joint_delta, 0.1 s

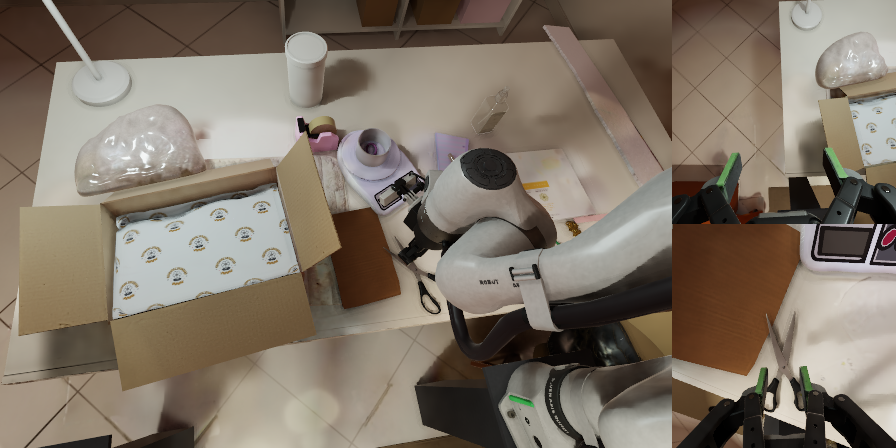R joints 11 -1 21 -160 0 159 2, 323 -279 72, 0 0 -100, 53 -85 0, 41. L joints 5 -62 6 -159 2 127 10, 352 541 412, 49 1 -87, 1 -100 0, 91. Camera 109 -14 809, 37 -13 -92, -16 -98 8

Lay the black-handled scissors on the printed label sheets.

R496525497503476518516501 L500500500500500500500501
